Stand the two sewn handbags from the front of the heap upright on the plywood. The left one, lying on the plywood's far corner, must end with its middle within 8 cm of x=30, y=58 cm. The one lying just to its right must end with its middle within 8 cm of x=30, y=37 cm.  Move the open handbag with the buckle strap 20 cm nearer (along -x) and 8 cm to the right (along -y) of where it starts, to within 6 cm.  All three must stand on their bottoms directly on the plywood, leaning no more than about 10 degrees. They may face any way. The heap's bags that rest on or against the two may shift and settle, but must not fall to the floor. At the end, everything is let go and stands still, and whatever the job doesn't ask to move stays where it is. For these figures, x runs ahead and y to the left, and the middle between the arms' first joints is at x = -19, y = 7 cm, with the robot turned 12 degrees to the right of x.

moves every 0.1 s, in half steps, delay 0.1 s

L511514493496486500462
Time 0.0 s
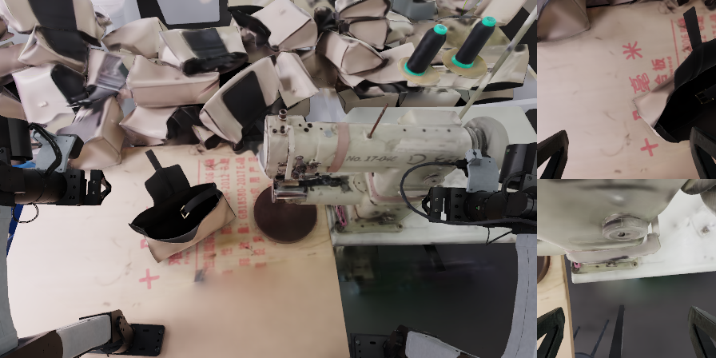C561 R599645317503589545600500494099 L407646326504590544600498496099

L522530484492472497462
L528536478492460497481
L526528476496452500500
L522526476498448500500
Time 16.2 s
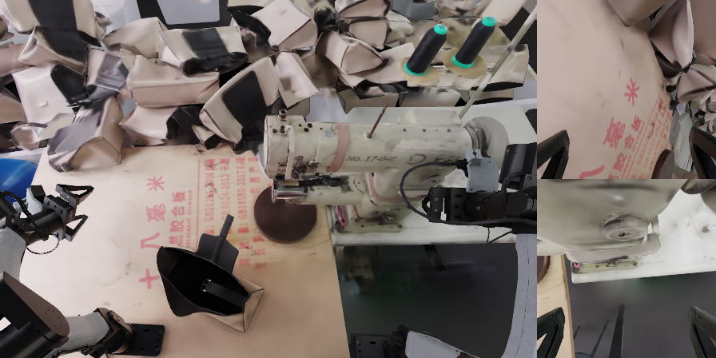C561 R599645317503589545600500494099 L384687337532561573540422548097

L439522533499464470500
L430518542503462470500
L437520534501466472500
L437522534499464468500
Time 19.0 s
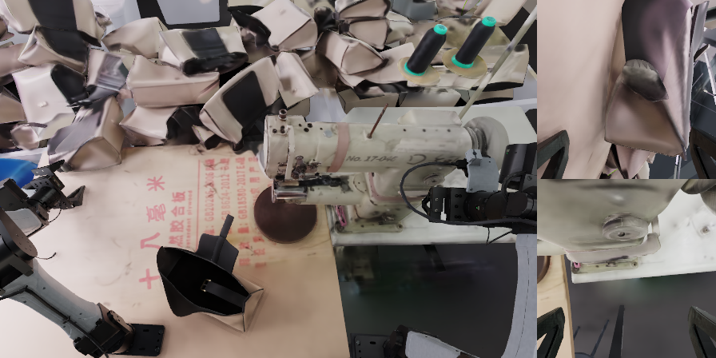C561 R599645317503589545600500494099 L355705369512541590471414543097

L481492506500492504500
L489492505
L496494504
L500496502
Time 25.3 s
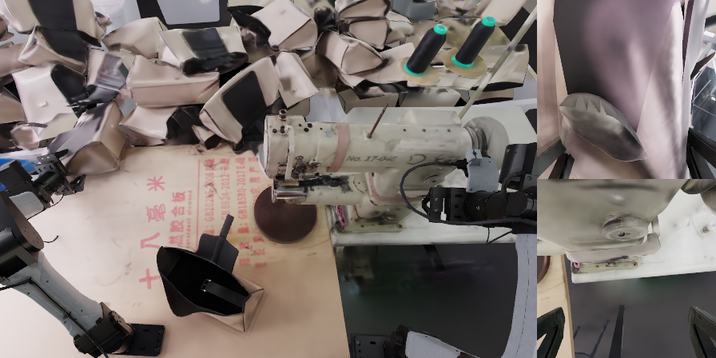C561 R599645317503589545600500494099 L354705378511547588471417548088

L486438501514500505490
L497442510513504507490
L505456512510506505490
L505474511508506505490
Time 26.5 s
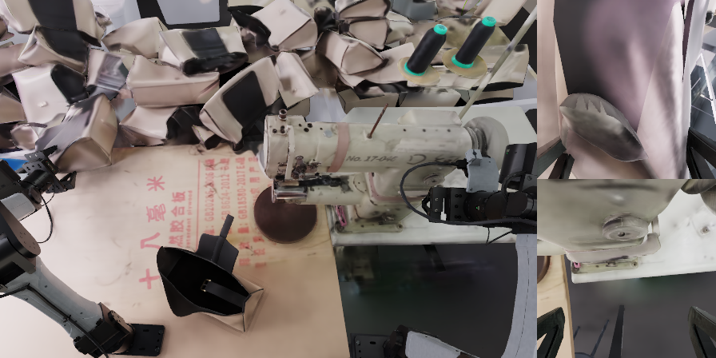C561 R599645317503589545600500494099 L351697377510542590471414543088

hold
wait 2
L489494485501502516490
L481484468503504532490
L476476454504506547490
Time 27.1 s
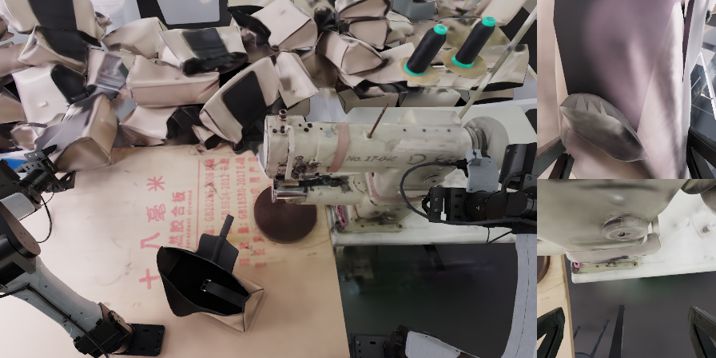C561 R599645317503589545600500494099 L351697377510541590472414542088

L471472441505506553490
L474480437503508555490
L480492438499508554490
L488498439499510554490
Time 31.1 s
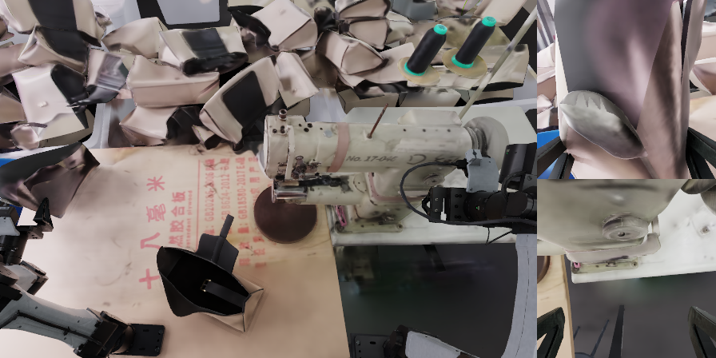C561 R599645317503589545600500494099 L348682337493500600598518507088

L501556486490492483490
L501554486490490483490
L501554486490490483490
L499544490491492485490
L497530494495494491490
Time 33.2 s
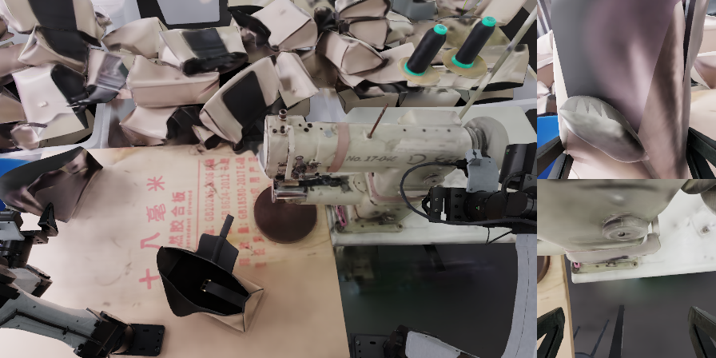C561 R599645317503589545600500494099 L348688334489504599599512510093

hold
L504490502
L504490502
L506482474496504502500
L509476447490502501500
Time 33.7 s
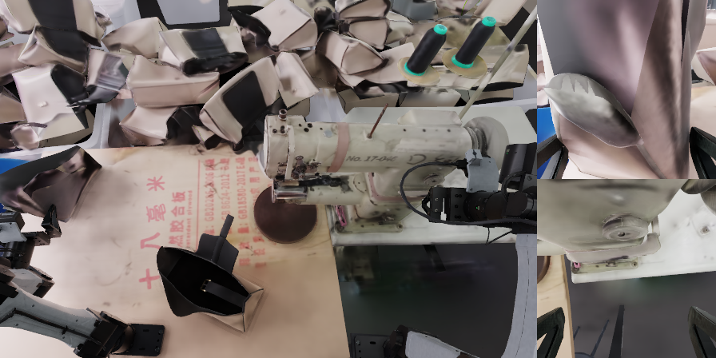C561 R599645317503589545600500494099 L347690334487507599599510512098

L515468445493504505500
L522450440494506518500
L528456434490508517500
L525456450494510522500
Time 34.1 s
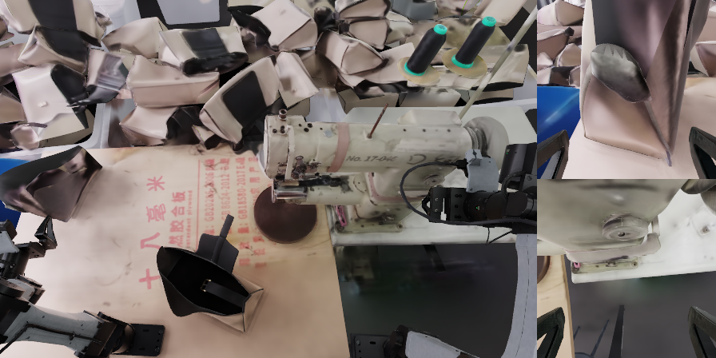C561 R599645317503589545600500494099 L348690324486517598599502514098

L546450478495516538500
L573462495488520539500
L588460506486520547500
L589460518487522553500
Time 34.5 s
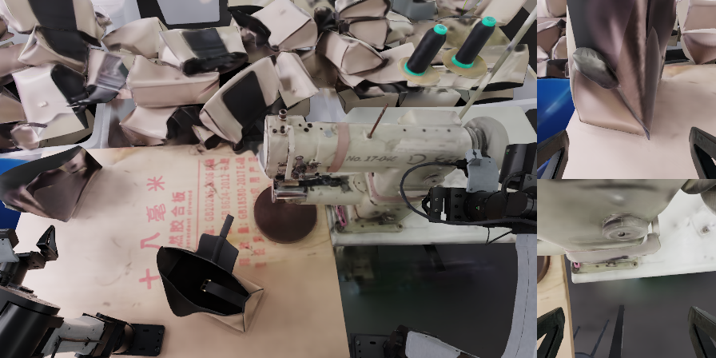C561 R599645317503589545600500494099 L354688318488523596599506511098

L572472521488518547500
L569480518486514545500
L571482518484514543500
L563482518486512539500
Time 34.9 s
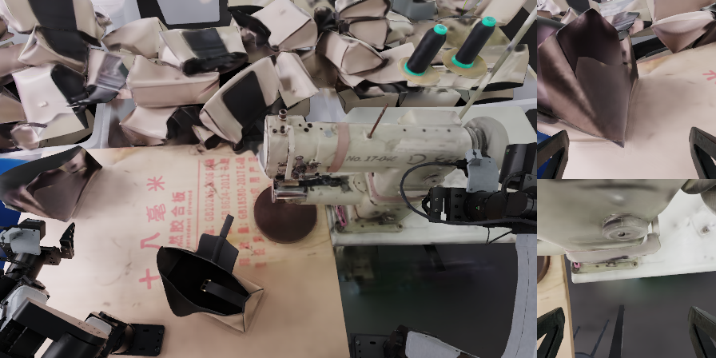C561 R599645317503589545600500494099 L368684321494530595597525498098

L560482520488510541500
L566486522486510541500
L555488517489508535500
L544490522490506539500
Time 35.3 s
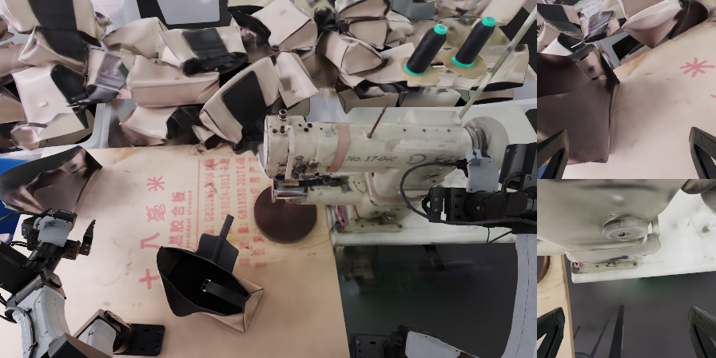C561 R599645317503589545600500494099 L383682325498538592589542485098

L545494530492508541500
L542496542496512548500
L532498547499512550500
L524502550501512550500
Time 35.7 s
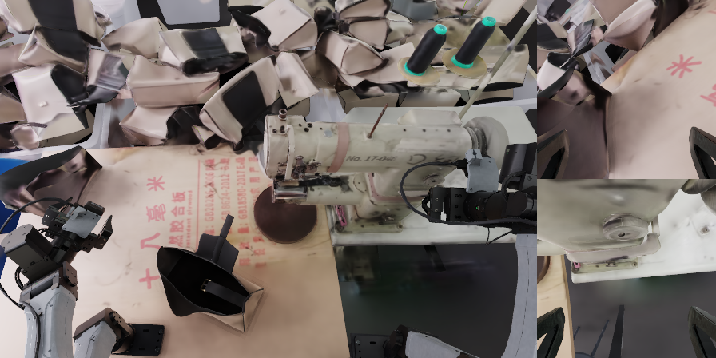C561 R599645317503589545600500494099 L392681331499541591577558475098

L524508550502512548500
L524508550501512550500
L526508551501514550500
L525504553501516550500
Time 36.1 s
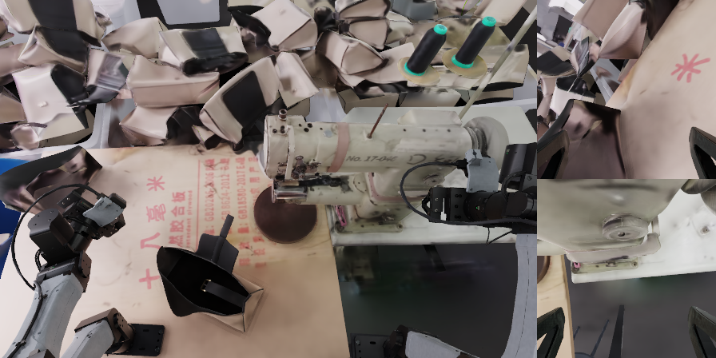C561 R599645317503589545600500494099 L398683340498540591558575468098

L527498555503516551500
L527486561507518551500
L526474569511518551500
L525474581512516545500
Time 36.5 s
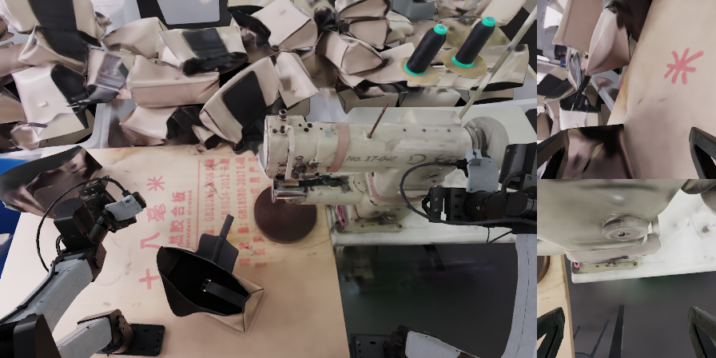C561 R599645317503589545600500494099 L403688348498542591535585461098

L524480589511512537500
L516478570510508527500
L512480571510504517500
L513478581511502511500
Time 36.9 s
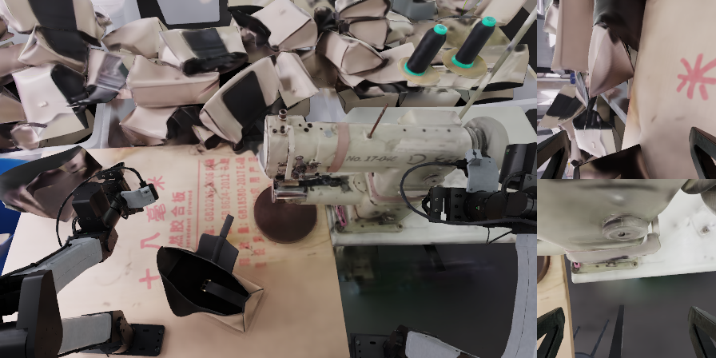C561 R599645317503589545600500494099 L407691358498542591518590459098

L518486594509502507500
L515488596510500503500
L514488592512500503500
L512486585510500501500
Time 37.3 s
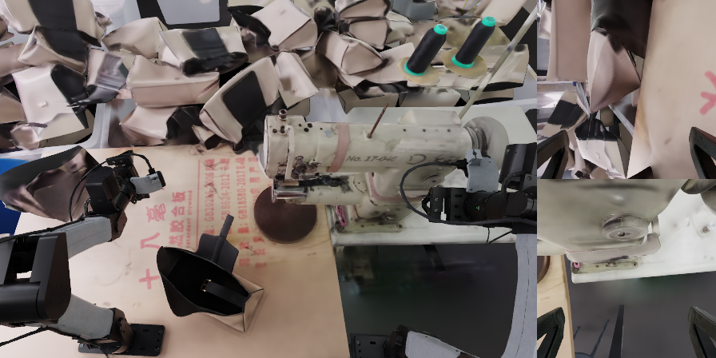C561 R599645317503589545600500494099 L409694371498541591514590459098

L512482565510500501500
L511478557510500499500
L509480551510500499500
L507480551510500499500
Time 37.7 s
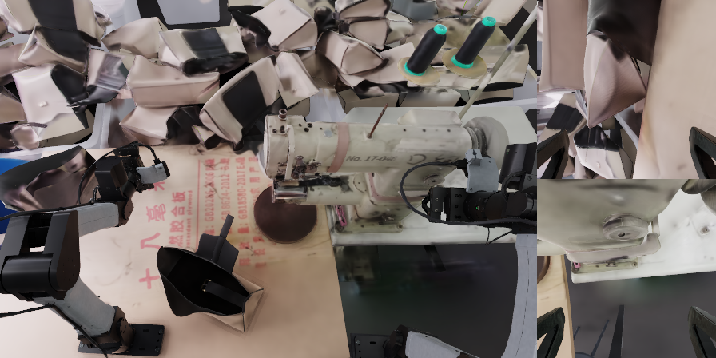C561 R599645317503589545600500494099 L409697380497541591513590459098

L508480545510502499500
L510476539510502499500
L511474537510502499500
L511474537510502499500
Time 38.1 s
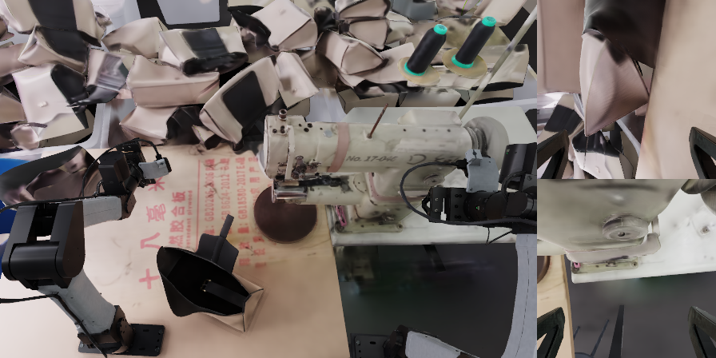C561 R599645317503589545600500494099 L409698384497542591513590459098

L511476535510502499500
L511478535510502499500
L511476529510502499500
L510472525510502499500
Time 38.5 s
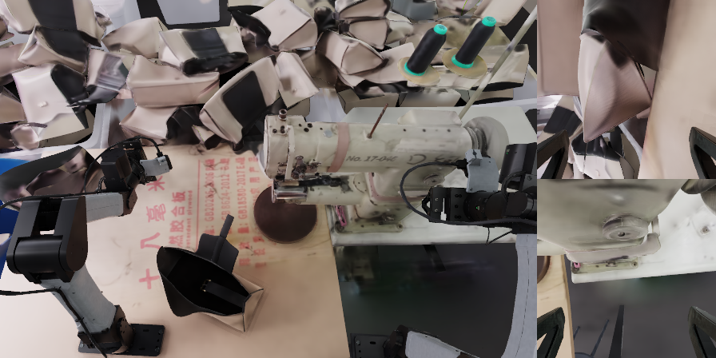C561 R599645317503589545600500494099 L409699387497541591513590459098

L510468521510502499500
L510468521510502499500
L510470519510502499500
L510470519510502499500
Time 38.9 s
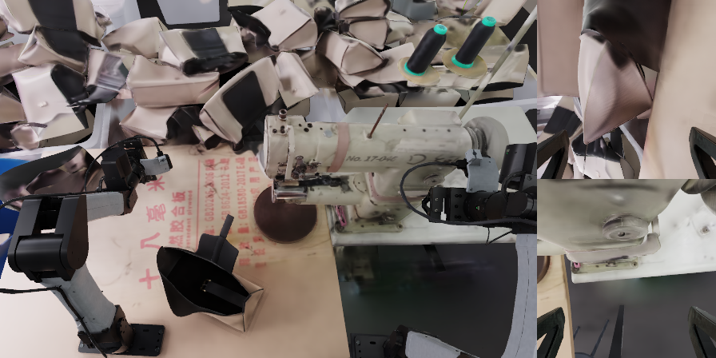C561 R599645317503589545600500494099 L409699388497541591513591460098

L509476515508502499500
L507486509
L504494504
hold
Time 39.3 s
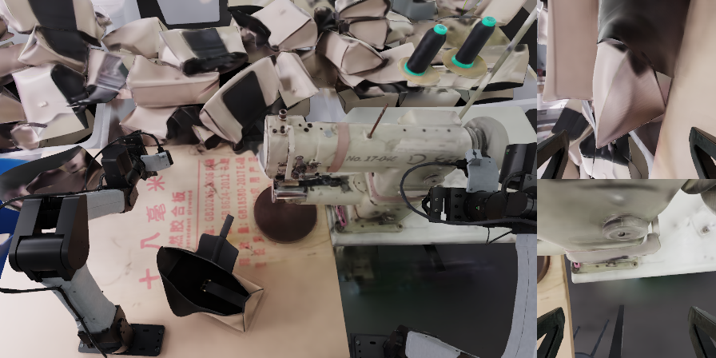C561 R599645317503589545600500494099 L410696390498537593513592463098

hold
hold
hold
L500508522
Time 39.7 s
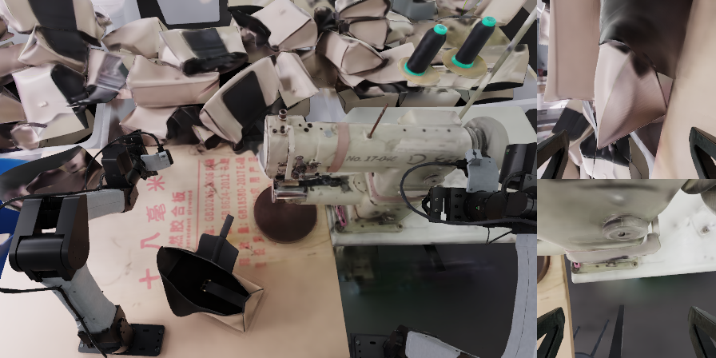C561 R599645317503589545600500494099 L410696390498537593513592463098

L502514546
L503520558498502500500
L503520553
L503514534
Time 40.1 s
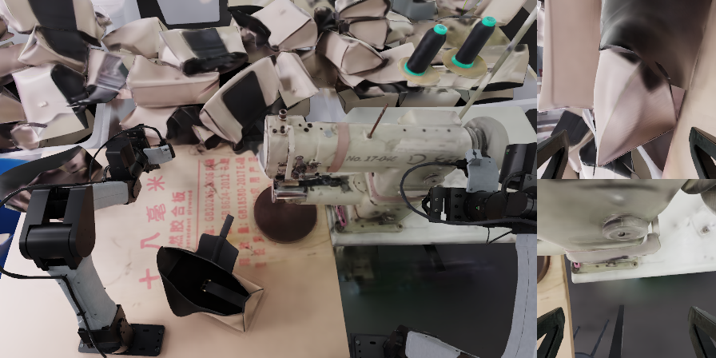C561 R599645317503589545600500494099 L410697398498536593513592464098

L502514526
L502514524
L500518524
L501516514
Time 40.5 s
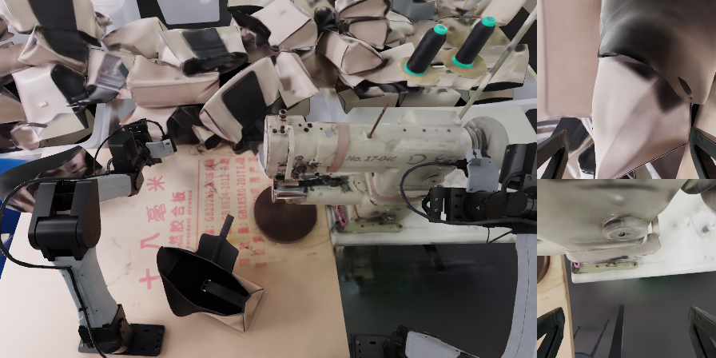C561 R599645317503589545600500494099 L410699403498536593513593464098

L501514510
L501508512
L501508516
L500506518
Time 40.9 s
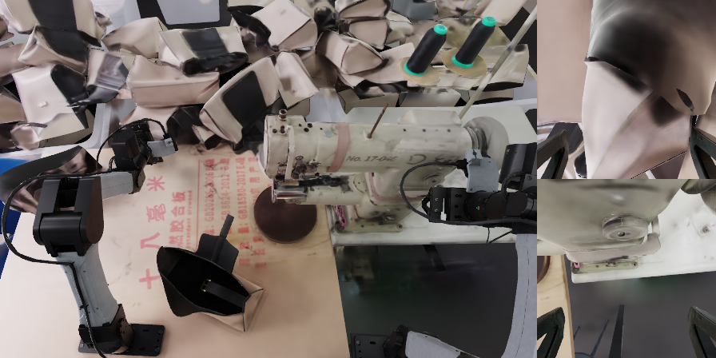C561 R599645317503589545600500494099 L410701406498538593513592463098

L500504520
L499500514
L497498508
L498496504
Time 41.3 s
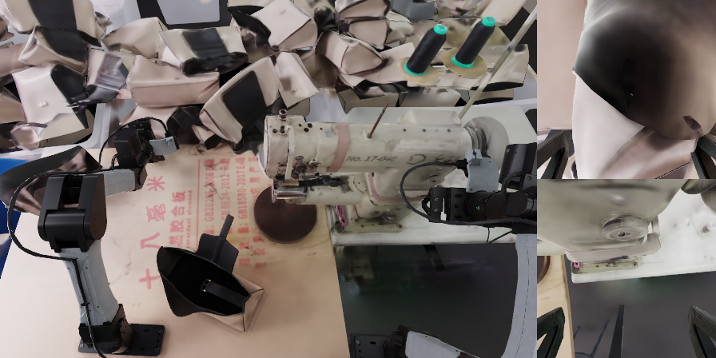C561 R599645317503589545600500494099 L411703408499538593513592463098

L498496504
L498496504
L498496502
L498496502
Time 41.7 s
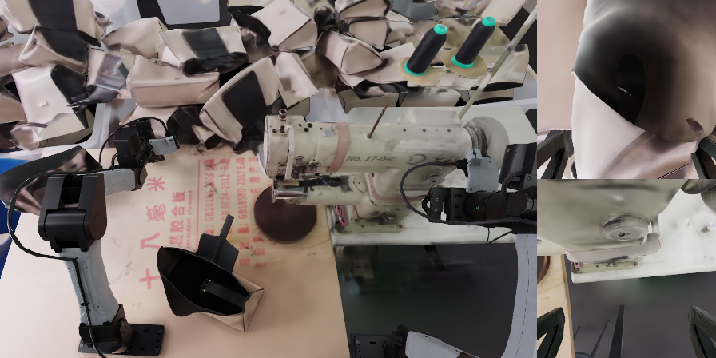C561 R599645317503589545600500494099 L411703408499538592513592462098

L498496502
L498496502
L498496502
L498496502
L498496502
L498496502
L498496500
L498496500502502500460
L498496500502502500460
L498492502504500500460
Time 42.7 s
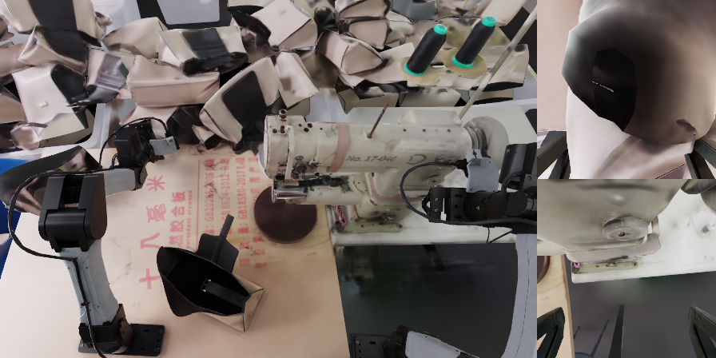C561 R599645317503589545600500494099 L411703408499539592513591461086

L500492502504500498460
L500492502502500498460
L500492502502500498460
L500492502
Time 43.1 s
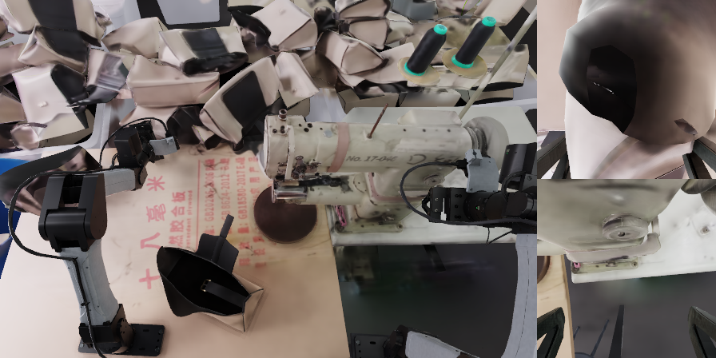C561 R599645317503589545600500494099 L410703408499539592513591461084

L495480493506500497490
L489468485511500495490
L488458475514502495490
L483446466515502493490
L476436456513500493490
L467428443511498493490
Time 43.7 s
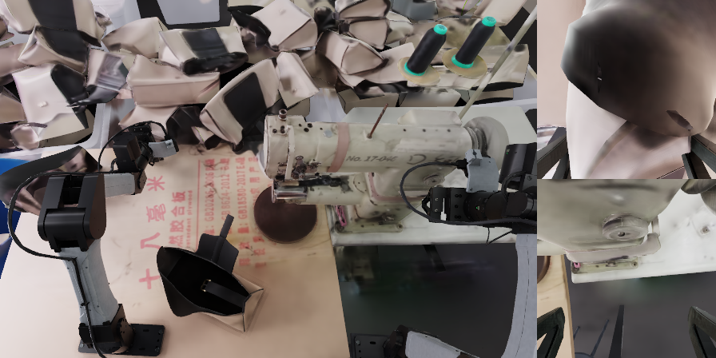C561 R599645317503589545600500494099 L410702407501534594513593467083

L462422434511496493490
L463420438514496495490
L470428457514496497490
L476436476512496499490
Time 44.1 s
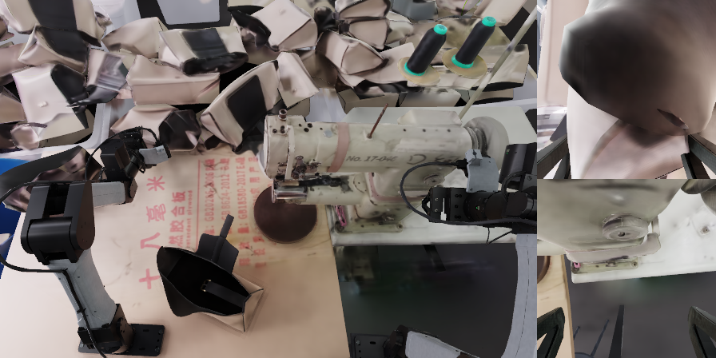C561 R599645317503589545600500494099 L407698398503532595516593468082

L481444486510494499490
L483446488510494501490
L481446488510494501490
L483446488510494501490
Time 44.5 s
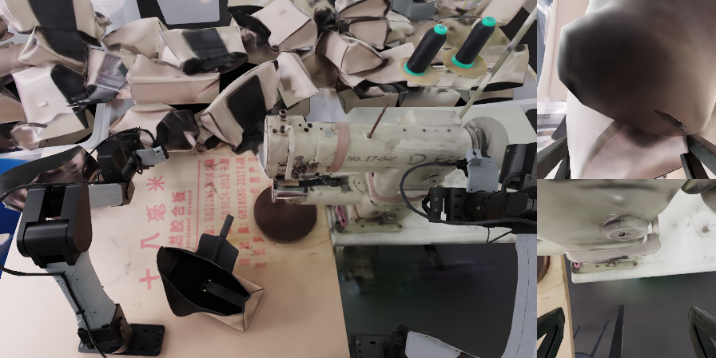C561 R599645317503589545600500494099 L407697397504532595516593468081

L485450493510496501490
L490462495508496501490
L496478500
L498486500
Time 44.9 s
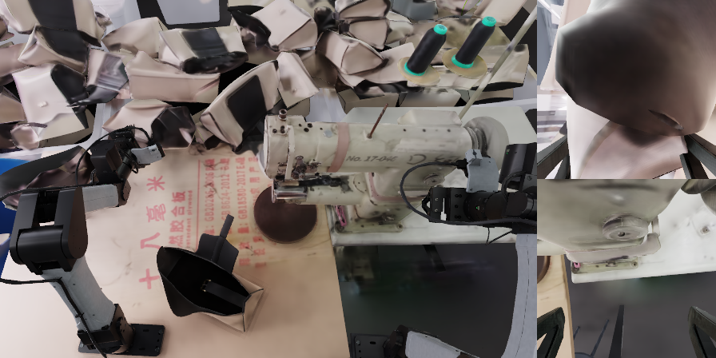C561 R599645317503589545600500494099 L405692396502529596517594471080

L498490502
L500492502
L500494502
L500494502
